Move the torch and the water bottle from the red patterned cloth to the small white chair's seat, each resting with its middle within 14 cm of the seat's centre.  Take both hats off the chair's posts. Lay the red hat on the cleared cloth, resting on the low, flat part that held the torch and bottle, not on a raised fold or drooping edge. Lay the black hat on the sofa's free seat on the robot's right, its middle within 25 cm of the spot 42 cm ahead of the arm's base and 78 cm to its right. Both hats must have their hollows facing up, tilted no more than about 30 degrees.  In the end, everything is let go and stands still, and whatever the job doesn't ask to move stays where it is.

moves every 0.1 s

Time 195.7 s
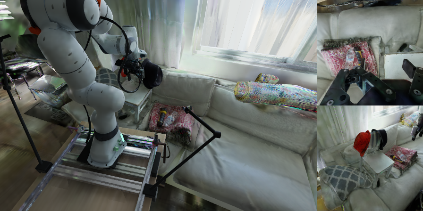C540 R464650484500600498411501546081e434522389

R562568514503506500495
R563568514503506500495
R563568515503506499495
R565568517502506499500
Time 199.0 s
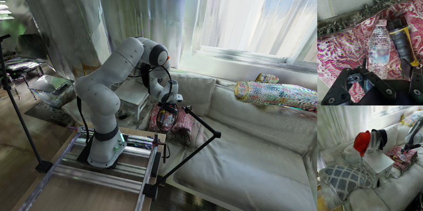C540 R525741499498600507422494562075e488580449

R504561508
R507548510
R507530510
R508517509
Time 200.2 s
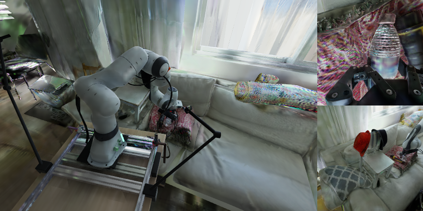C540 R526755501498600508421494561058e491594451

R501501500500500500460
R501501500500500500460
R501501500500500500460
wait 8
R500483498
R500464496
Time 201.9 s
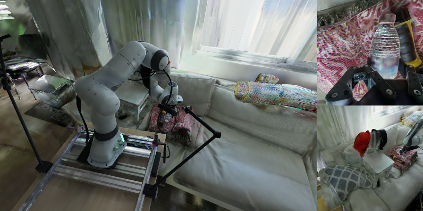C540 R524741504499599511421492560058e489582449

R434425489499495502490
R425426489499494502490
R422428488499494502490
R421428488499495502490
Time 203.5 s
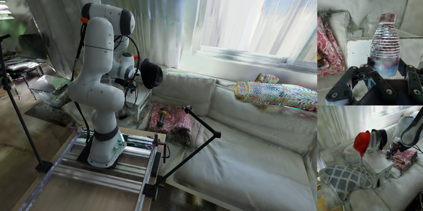C540 R438693525487597518408481535058e448542444

R451491549498498502490
R460500552498499501490
R472512548
R480520544497501500490
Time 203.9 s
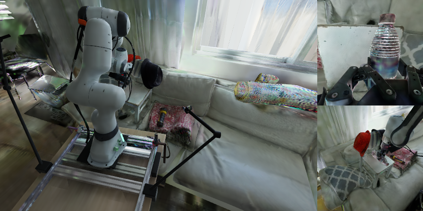C540 R424691540484597519408479532058e442546449

R490525527497501499490
R497526513496502499490
R501519503496502499490
R502510499497502498490
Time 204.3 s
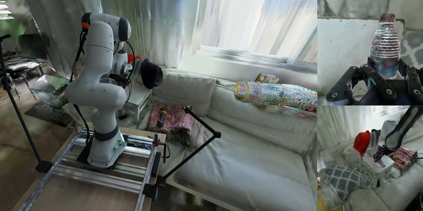C540 R422698545484597518408478532058e442553455

R501502498498502498490
R501498498498501498490
R500497497498502498490
R501498496498502498490
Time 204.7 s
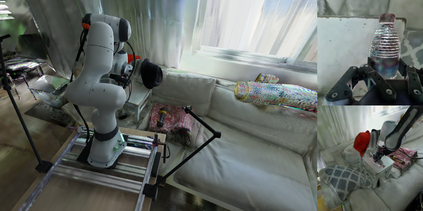C540 R422699546484597518408479532058e441554456

R500498496498501499490
R500498496
R501497496
R502497497
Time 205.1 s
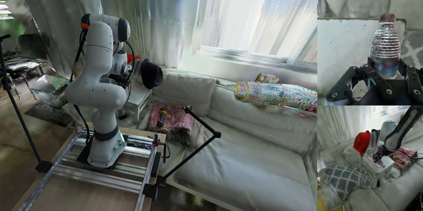C540 R422699545485597517408480533058e441554456

R502497498
R501497498
R500498498
R499499498
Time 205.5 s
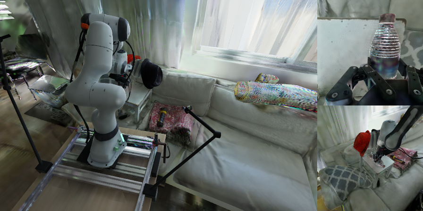C540 R422698545485597517408480533058e441553456

R499500498
R499500498
R499500498
R499500498
R499500498
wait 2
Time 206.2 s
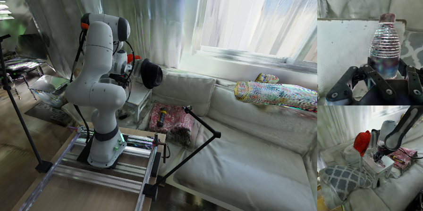C540 R422698545485597517408480533058e441553455

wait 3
R500505500
R500511499501500499490
R500514499
R501517500
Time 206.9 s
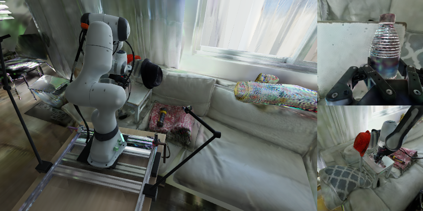C540 R422699543485598516408481533058e441553455

R501516502
R501516504
R501514505502501499520
R502511506502501499520
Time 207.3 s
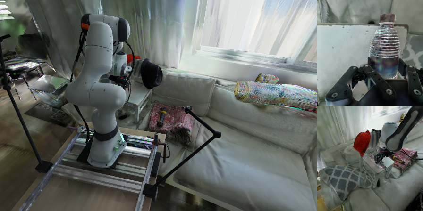C540 R422701542485598516408481533062e441554456

R502510507502501499520
R502509507502501499513
R502509507
R502509507
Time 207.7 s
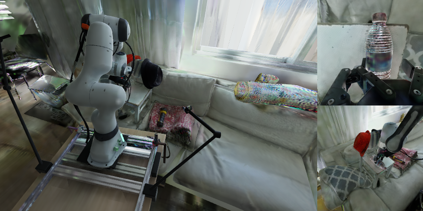C540 R422701543485598516408481533078e440554456

R502508506
R501507505
R501504505
R500501505
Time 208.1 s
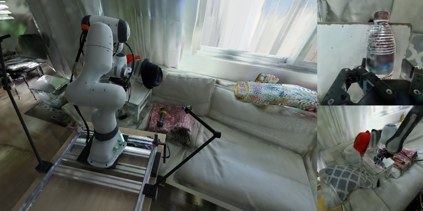C540 R422703543486597517408481534078e440556457

R500499504
R500498502
R503480497
R506462492
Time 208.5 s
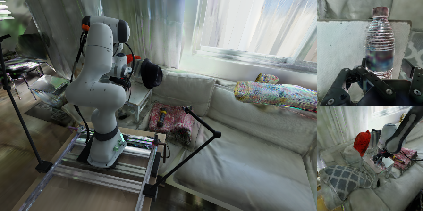C540 R422702545486597519408481533078e440555457

R516454483
R525450473497499500500
R542464458496498500500
R553479447495496500500
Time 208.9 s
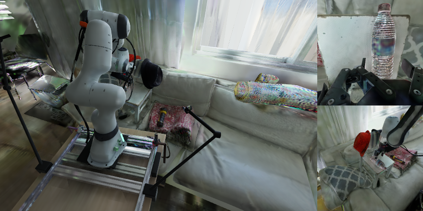C540 R430692544488597519408481534078e443549451

R564497440495494500500
R569509436495493500500
R569514437496493500500
R568516441497493500500
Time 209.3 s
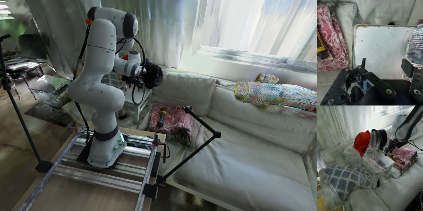C540 R453696529488598514407485532078e454546446

R567518449499493499505
R566521456499493499505
R566528467499493499500
R568535475499493499500
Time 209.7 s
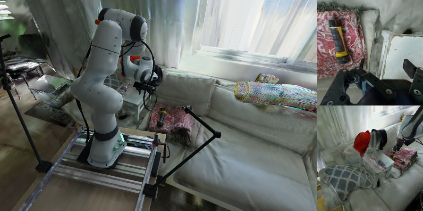C540 R476703516490599511405487529083e465548444

R571541484499493499500
R573545491499493499500
R569552496500493500500
R564557499500493500500
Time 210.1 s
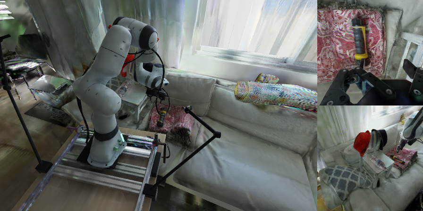C540 R498715512492599509404490525083e476558446

R550568502500494501500
R540577504500495501500
R523559506500496502500
R511538508500497502500
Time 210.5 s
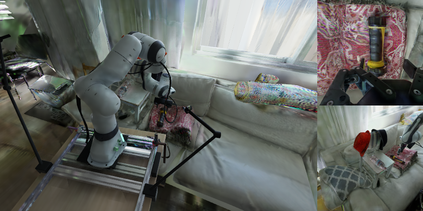C540 R509734511492599507403490522083e485574449

R505517509501498501500
R502502508
R501495505
R499495503
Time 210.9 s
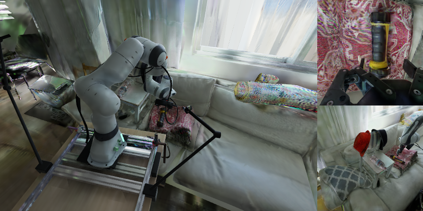C540 R511737513492599508403490522083e486579451

R497496500
R496496499
R497497498
R497497498
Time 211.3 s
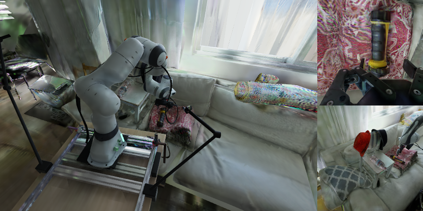C540 R511737513492599508403490520083e486579451

R498497497
R498497497
R499497497
R499498497
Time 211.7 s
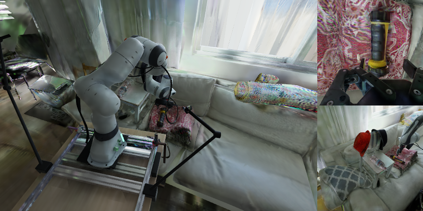C540 R511736513491599508403490520083e486579450

R499498497
R498499498
R498500499
hold
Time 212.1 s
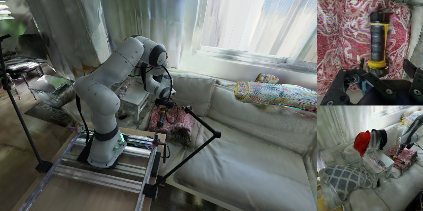C540 R510736512491599508403489521083e487578450

hold
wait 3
R499522502
R497544504501499500500
R496560506
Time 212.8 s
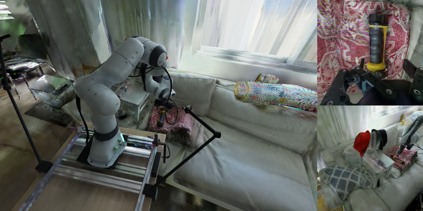C540 R509739511490599507403488520083e487580451

R497571510
R501564513
R503554515502500498500
R506536515502500497500
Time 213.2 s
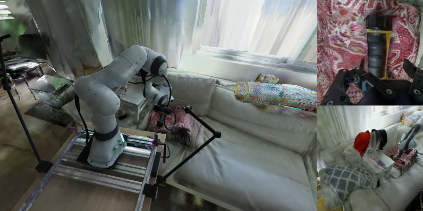C540 R506754511488599507403487520083e488592453

R508523514502500497500
R508514512502500497500
R508511509502500497500
R507511507501500497500
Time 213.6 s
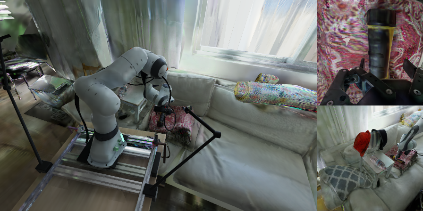C540 R507755513488599508403487520083e488596454

R506511506501500497500
R505511505501500497460
R503509503501500498460
R502506501500500499460
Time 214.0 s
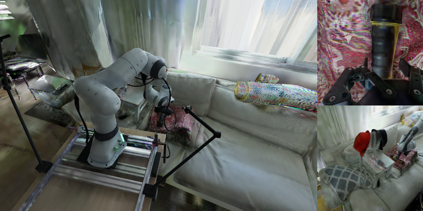C540 R508758514490599509403489520069e488598454

R500503500500500500460
R499502500500500500460
R499502500500500500460
R499502500500500500460
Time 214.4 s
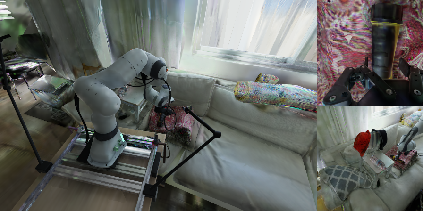C540 R508758514491599509403489520068e487598454

R499502500
R499502500
R499502500
R499502500
R499502500
R499502500
R499502500
R499502500
R499502500
R499502500
R499502500
R499502500
R499483498
R498464496
R492445492
R486428487
R471415479499502501490
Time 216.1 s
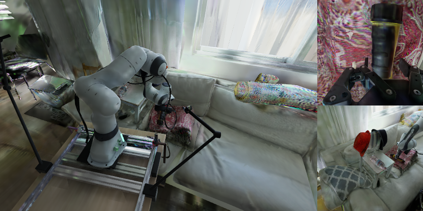C540 R508750515492599510402490519068e487591454

R458408472499503501490
R445406465499504501490
R436406460499504501490
R432409458499505501490
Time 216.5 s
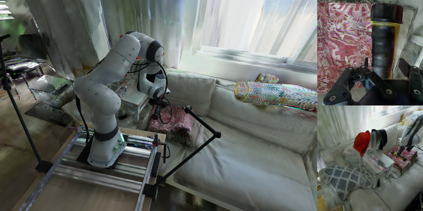C540 R496731511491599511403489521068e481571451

R431411458499505501490
R429419467499506500490
R428427476500506500490
R423441492500505500490
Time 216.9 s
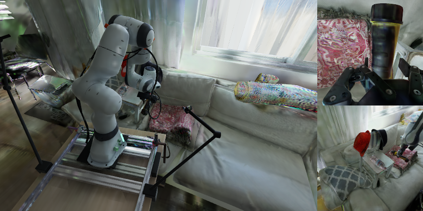C540 R477713507491599511404488525068e469554447

R420452505500505500490
R423462516501505499490
R427467524501505499490
R447472532500506499490
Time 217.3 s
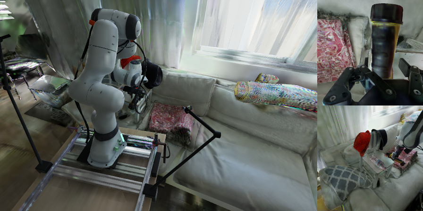C540 R452706514491599512405488528068e454548448

R467475540500506499490
R492480548500506500490
R510485554499506500490
R519495552499505500490
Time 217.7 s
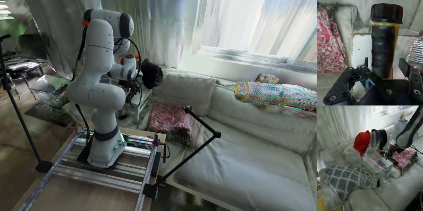C540 R446701529492599514406488532068e447549451

R520504550498504500490
R512512532498502501490
R505516516
R501511504
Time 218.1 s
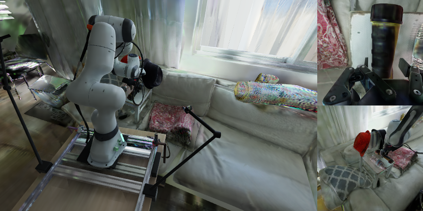C540 R450706539493599514407488534068e448555456

R500503498
R500495498
R501490499
R501488498
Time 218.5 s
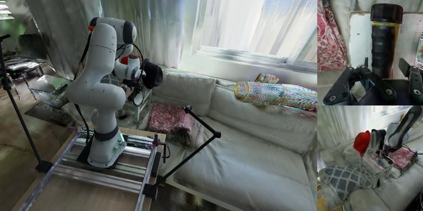C540 R450708539492599514407488534068e448557458

R501488498
R500489496
R500490495
R500491495
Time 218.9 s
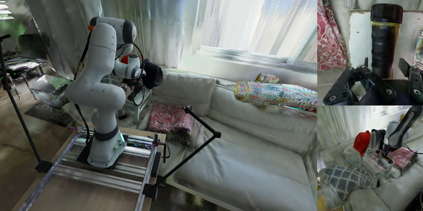C540 R450707540492599514407488534068e448557457

R500494494
R500497494
R500500494
R500501495
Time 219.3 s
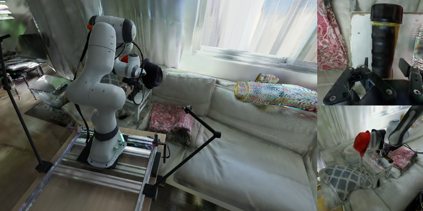C540 R451705539492599513407488534068e448555456

R500501498
hold
R499500502
R499500503
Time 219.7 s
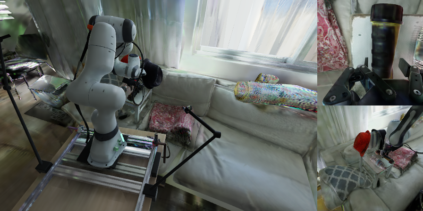C540 R451705538492599512407488534068e448555456

R499500502
R500500502
R500500502
R501500502
R500500502
R500506501
R500511501501501499490
R500515500
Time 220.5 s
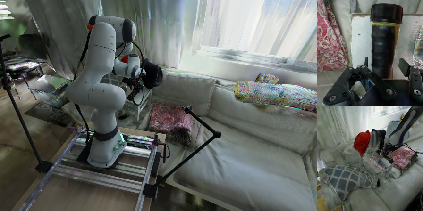C540 R450705538492599513407488534068e448555456

R500518499
R499519499
R499518500
R500514501501500500516
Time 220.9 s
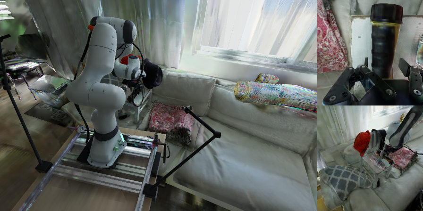C540 R450708537492599513407488535068e448556457

R500511502501500500516
R500509503501500500516
R500508501500500500509
R500509500
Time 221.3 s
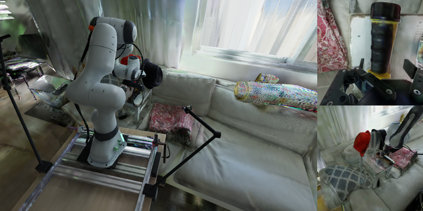C540 R450708538492599514407488535084e448557457

R500509500
R500509500
R500508501
R500506502
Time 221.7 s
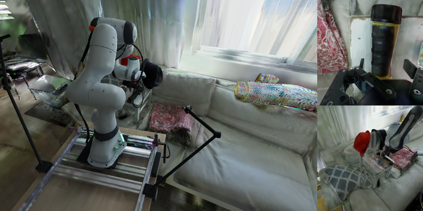C540 R450710537492599513407488535084e449558458

R501503503
R501501503
R501480499500498499500
R502460494
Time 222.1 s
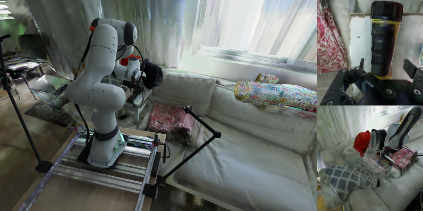C540 R450710539492599514407488535084e449558458

R498440487500491498500
R494425477500486497500
R487416464500477496500
R481413454500470495500
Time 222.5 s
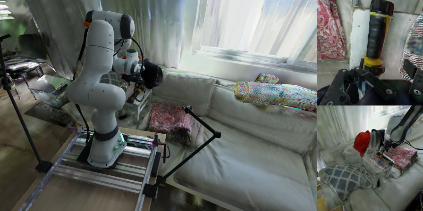C540 R449693540493598517403489522084e447547449

R478413447500464493493
R477415443500461492493
R478420443501460490493
R480426444501460488500
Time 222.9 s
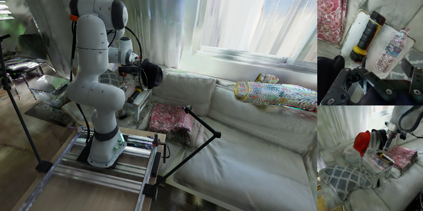C540 R441670532493598518401496485076e443533431

R485439450501461484495
R489451455501463481500
R495467464501465476500
R498480471502467474500
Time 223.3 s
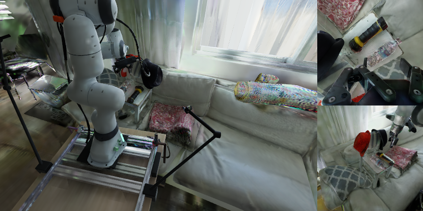C540 R437656525505598521415515450072e438526416

R499489478502469472495
R498494483503471471495
R497495487505472471493
R497495489505472472500
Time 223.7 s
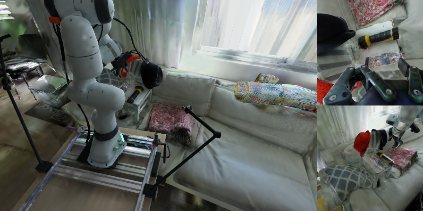C540 R436655523525592530444539427065e436525413

R497494491506473472500
R498493493506473472500
R497495499507474471495
R494498505508474470495
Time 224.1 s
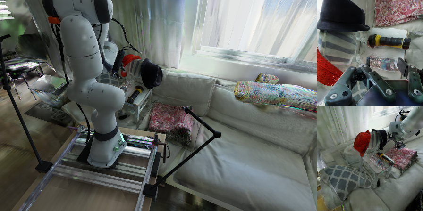C540 R434655523538581546481555419061e435525414

R489504515510475470494
R484511523511475470500
R480517532512475471500
R476520540512474472500
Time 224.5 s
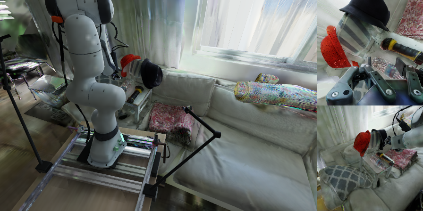C540 R430657529545561565522563426056e434527421

R474523544512474473495
R474524546512474473495
R473525545512474473494
R473525545512474473500
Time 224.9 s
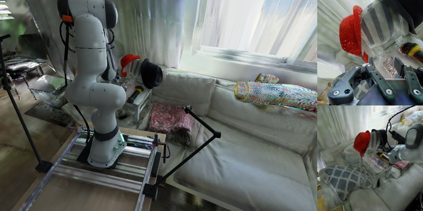C540 R422663541537540584558560445050e433536436

R475525544512474472495
R476525544512474471500
R484518532509482478500
R491511520505490486500
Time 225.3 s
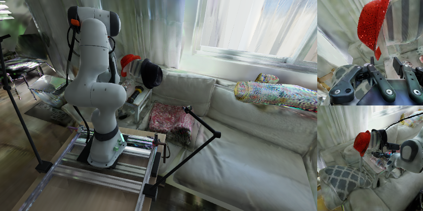C540 R416671551523523594581549468046e432546449

R496502510503496492500
R498493506502498495500
R500490503502499496500
R501491502502499497500
